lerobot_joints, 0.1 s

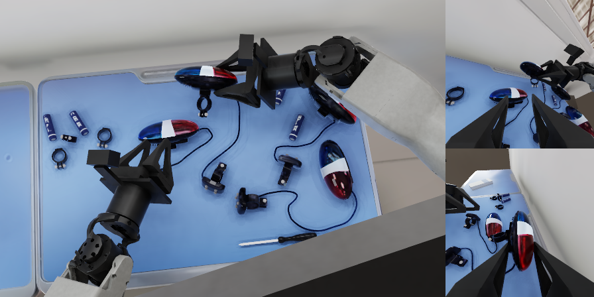R joints -10 -41 33 98 -23 -15 39, 538 -89 78, 34 82 -45, 92 -39 0, 44. L joints -14 34 -29 -114 52 6 -4, 455 55 86, 78 -58 -23, -41 -76 50, 42. Camera 150 37 964, 29 -9 -95, -31 -95 0
{"right_j1.pos": -9.7, "right_j2.pos": -40.7, "right_j3.pos": 32.9, "right_j4.pos": 97.8, "right_j5.pos": -22.8, "right_j6.pos": -15.3, "right_j7.pos": 38.8, "right_grip.pos": 49, "left_j1.pos": -14.4, "left_j2.pos": 34.1, "left_j3.pos": -29.0, "left_j4.pos": -114.5, "left_j5.pos": 52.3, "left_j6.pos": 6.1, "left_j7.pos": -4.4, "left_grip.pos": 47}

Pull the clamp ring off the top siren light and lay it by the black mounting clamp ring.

{"right_j1.pos": -8.9, "right_j2.pos": -39.9, "right_j3.pos": 32.2, "right_j4.pos": 99.3, "right_j5.pos": -24.8, "right_j6.pos": -16.7, "right_j7.pos": 38.9, "right_grip.pos": 0, "left_j1.pos": -14.7, "left_j2.pos": 31.6, "left_j3.pos": -29.5, "left_j4.pos": -113.5, "left_j5.pos": 52.5, "left_j6.pos": 4.6, "left_j7.pos": -2.1, "left_grip.pos": 47}
